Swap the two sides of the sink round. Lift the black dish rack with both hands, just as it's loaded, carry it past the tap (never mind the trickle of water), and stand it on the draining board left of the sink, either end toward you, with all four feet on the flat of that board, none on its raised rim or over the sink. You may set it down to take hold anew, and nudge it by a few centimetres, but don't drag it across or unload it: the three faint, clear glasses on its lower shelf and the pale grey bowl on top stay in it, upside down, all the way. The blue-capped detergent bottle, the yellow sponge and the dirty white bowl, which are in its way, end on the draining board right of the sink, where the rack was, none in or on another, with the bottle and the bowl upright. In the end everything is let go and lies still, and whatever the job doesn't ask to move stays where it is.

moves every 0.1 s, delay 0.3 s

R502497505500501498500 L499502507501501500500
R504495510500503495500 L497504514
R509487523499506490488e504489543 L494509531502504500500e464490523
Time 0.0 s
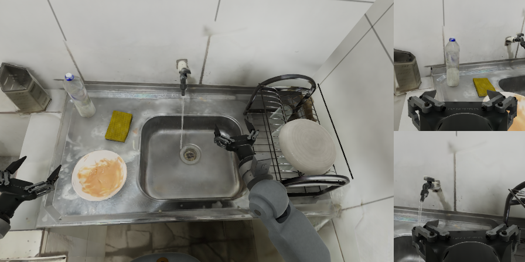C561 R547672351480526594598497522102e618682219 L411677313520530593598499479102e403678157

R512481532499509486488e519462566 L491512545504507500500e452487536
R519471541500510480479 L486514556503508500494
R522471544499510477486 L486511563502509499494
R528468546499510476480e513410570 L488503565501510499495
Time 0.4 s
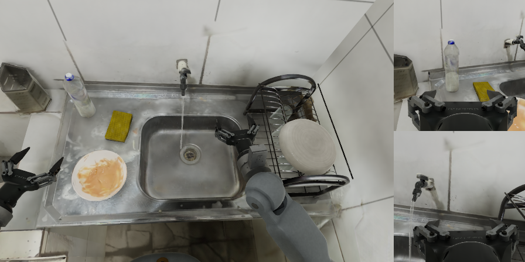C561 R551668359492530595598486513093e620674232 L410678324526526593596500473102e393676167

R530468545498509475486e505404558 L490501563500509499500e465482570
R539467543498508474480 L496502553500506500500e478487557
R543466541497507474487 L501508543499503500500
R550469532496502475483 L506508528
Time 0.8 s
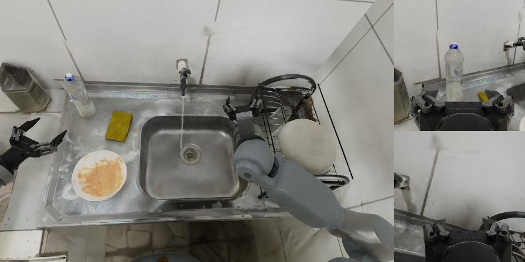C561 R559659375514533593590456503070e626643258 L408678350541522589591500458096e378673191

R554471524494498476489 L504505518
R564478508492493481490e505418463 L502504508
R563481497490488485494 L500503502
R567491484488486489500
